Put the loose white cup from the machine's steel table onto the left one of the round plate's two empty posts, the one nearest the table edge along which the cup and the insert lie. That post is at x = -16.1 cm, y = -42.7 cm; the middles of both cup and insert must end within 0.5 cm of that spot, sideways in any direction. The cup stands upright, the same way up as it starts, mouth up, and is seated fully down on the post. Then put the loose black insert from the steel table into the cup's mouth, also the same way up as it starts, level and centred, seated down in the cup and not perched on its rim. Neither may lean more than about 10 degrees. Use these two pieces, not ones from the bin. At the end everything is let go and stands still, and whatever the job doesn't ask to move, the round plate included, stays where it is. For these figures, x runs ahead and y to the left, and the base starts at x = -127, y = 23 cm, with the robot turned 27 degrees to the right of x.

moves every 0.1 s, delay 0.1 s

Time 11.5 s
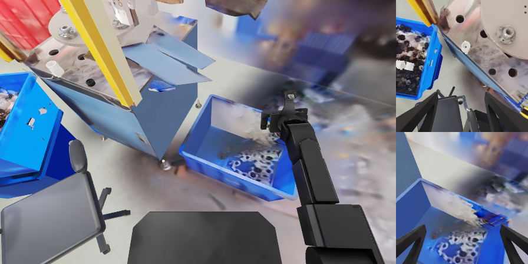C560 R571631348508555583599488499099e577604230 L374552349484587546594500533062e370537254

B518509484
B519509484
B519509484
B519509484
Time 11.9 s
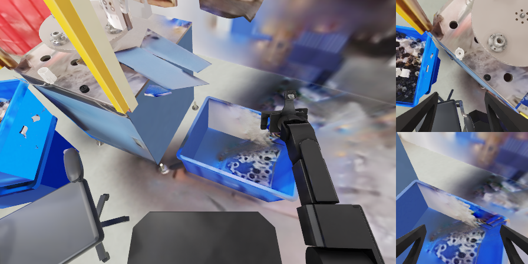C560 R572634347507555583599488500099e578607230 L374555347484587546594500534062e371540253

B519509483
B514507488
B510505493
B506503496
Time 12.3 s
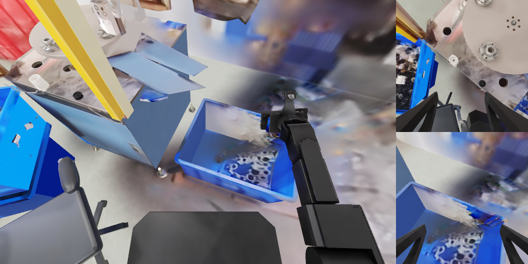C560 R572635351507555583599488500099e578609234 L374556351484587546594500534062e371541256

hold
hold
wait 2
L497513501501500500500
L493526501503500501500
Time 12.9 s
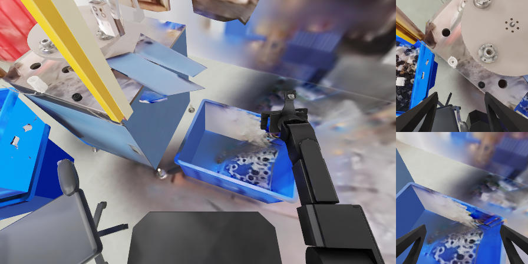C560 R572632349507555583599488500099e579606232 L375554349483587547594500534062e372539254

L491539498502500500500
L490538498502500499500e496501487
L488534498502499500500e496499489
L482535495500498503500
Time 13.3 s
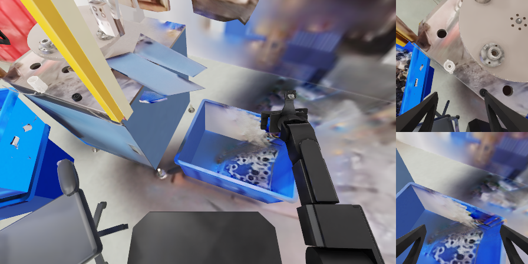C560 R572632349507555583599488500099e579606232 L373567351484584553595498532062e372542251

L483538496501498501500
L486538497502499500500
L488535499502499500500
L491537502502499499500
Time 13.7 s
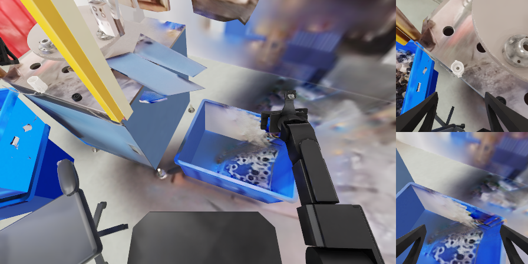C560 R572632349507555583599488500099e579606232 L367581351479581555594502533062e371545247

L492534504502499499500
L493524500
L493517503
L494515507
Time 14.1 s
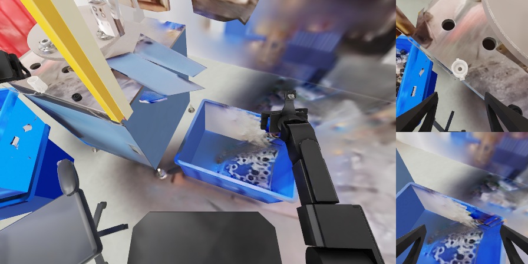C560 R572632349507555583599488500099e579606232 L364592352479580557594501533062e373549248

L496516508
L496511507
L496508506501499500500
L496507505
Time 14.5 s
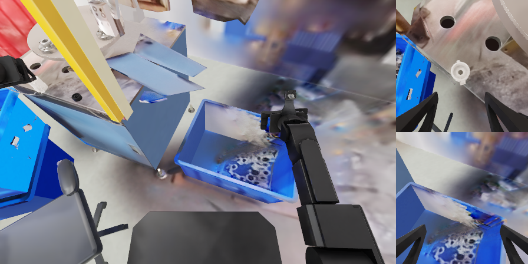C560 R572632349507555583599488500099e579606232 L363598355480580557594499534062e375552250

L498507505
L498506505
L498506505
L498506504
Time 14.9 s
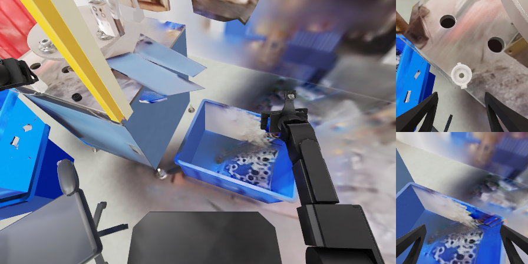C560 R572632349507555583599488500099e579606232 L362600356480580557594499534062e376553252

L499503503
L499500502
L500498502
L500499502
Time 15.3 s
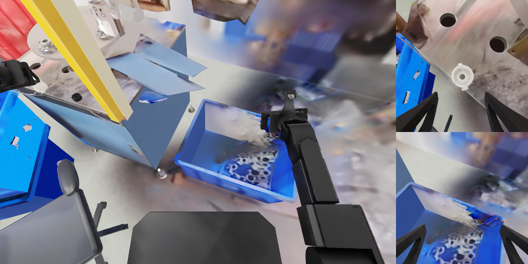C560 R572632349507555583599488500099e579606232 L361602356480580557594499534062e376553252

L500499502
hold
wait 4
L499504504
L498509507
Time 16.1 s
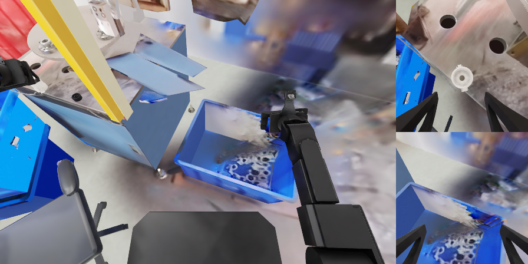C560 R572632349507555583599488500099e579606232 L361601357480579557594500534062e377553253

L497513510
L496515509
L495513507
L496508503
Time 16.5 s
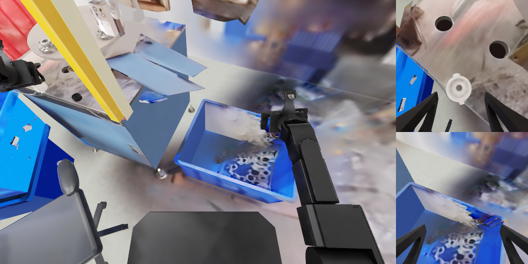C560 R572632349507555583599488500099e579606232 L361606361480579558594499533062e379555257

L496506502
L497505504
L498507504
L498508503
